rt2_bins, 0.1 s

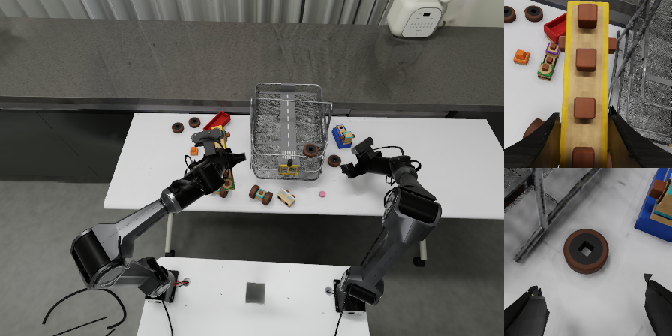R 442 -339 73, 53 41 -74, 63 -78 2, 73. L 320 115 268, 73 0 -69, 17 -97 18, 31. Camera -130 -2 938, 52 3 -85, 5 -100 -1

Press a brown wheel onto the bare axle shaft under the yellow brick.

0 130 128 126 128 128 129 68 129 128 128 128 128 129 211
